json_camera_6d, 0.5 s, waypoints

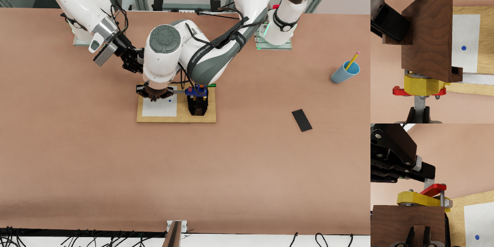R -146 -195 780, 64 63 43, -69 24 68, 13. L -123 -97 772, -22 24 94, 97 4 22, 12. Camera 936, 0 -32 -95
{"right": {"position": [-0.146, -0.195, 0.780], "rotation": [-0.326, 0.737, -0.592, -0.693, 0.239, 0.680], "gripper": 0.013}, "left": {"position": [-0.123, -0.097, 0.772], "rotation": [-0.017, -0.969, 0.246, 0.975, 0.039, 0.220], "gripper": 0.012}}

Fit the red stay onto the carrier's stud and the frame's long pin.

{"right": {"position": [-0.149, -0.192, 0.778], "rotation": [-0.333, 0.734, -0.591, -0.693, 0.235, 0.682], "gripper": 0.000}, "left": {"position": [-0.124, -0.097, 0.774], "rotation": [-0.018, -0.967, 0.255, 0.979, 0.035, 0.201], "gripper": 0.024}}
